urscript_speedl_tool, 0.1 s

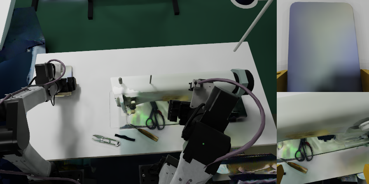R 164 595 214, 7 79 61, 99 0 -10, 93. L -355 870 434, -2 82 57, 100 -2 7, 81. Camera 885, 0 91 41, 100 0 0

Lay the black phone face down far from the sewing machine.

speedl(in_tool([0.002, 0.003, -0.002, 0.00, 0.00, 0.00]), a=5) # right
rq_move(1) # right
speedl(in_tool([0.000, -0.005, 0.000, 0.00, 0.00, 0.00]), a=5) # left
rq_move(92) # left
